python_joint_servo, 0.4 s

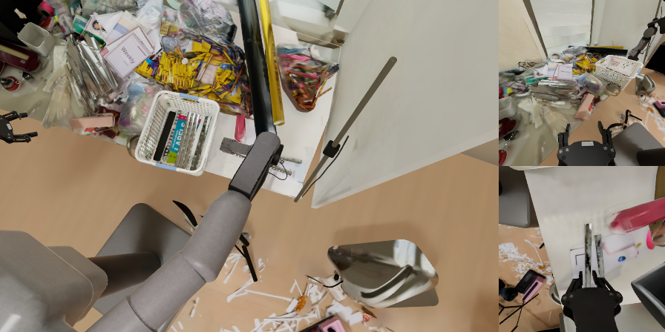R joints 79 14 -127 -23 31 -7 60, 600 -247 15, 11 1 -99, 97 21 11, 23. L joints 44 17 -57 -118 -13 25 -69, 266 424 150, 75 -33 -57, -39 -92 1, 70. Camera 358 -348 1064, 19 13 -97, 55 -83 -1
right.servo_j([1.384, 0.246, -2.222, -0.406, 0.549, -0.118, 1.038])
right.gripper.move(0.023)
left.servo_j([0.760, 0.301, -1.004, -2.066, -0.227, 0.445, -1.208])
left.gripper.move(0.070)

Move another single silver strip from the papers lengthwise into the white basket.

right.servo_j([1.381, 0.248, -2.222, -0.415, 0.545, -0.114, 1.031])
right.gripper.move(0.000)
